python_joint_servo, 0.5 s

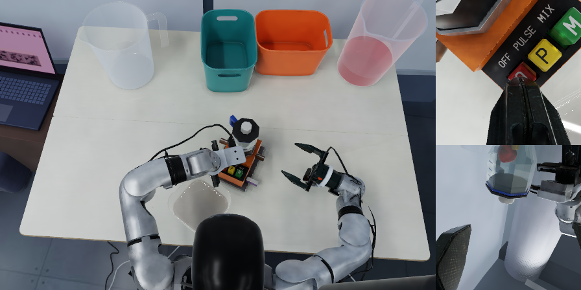R joints -52 -66 76 41 -75 46 -79, 324 -174 162, 41 91 9, -89 42 -17, 80. L joints -97 38 -78 4 -71 63 -9, 325 11 82, 28 -28 -92, -93 -30 -20, 0. Camera -16 21 990, 41 1 -91, 5 -100 1
right.servo_j([-0.915, -1.150, 1.325, 0.721, -1.303, 0.807, -1.387])
right.gripper.move(0.080)
left.servo_j([-1.695, 0.656, -1.360, 0.063, -1.239, 1.102, -0.157])
left.gripper.move(0.000)

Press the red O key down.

right.gripper.move(0.081)
left.servo_j([-1.753, 0.667, -1.334, 0.061, -1.262, 1.139, -0.173])
